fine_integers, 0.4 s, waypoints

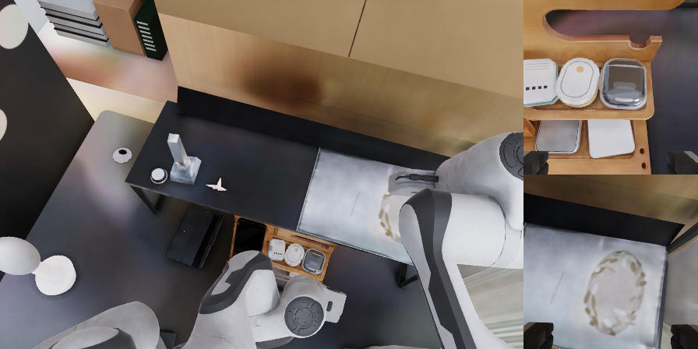R 330 -313 433, 23 -1 -97, -2 -100 0, 78. L 190 -94 137, 36 -8 -93, -22 -98 0, 77. Camera 8 6 1133, 43 2 -90, 8 -100 1
33009,-31331,43328,31160,-295,3698,7775,18979,-9379,13705,30314,-3341,5806,7741

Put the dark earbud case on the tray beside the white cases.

done
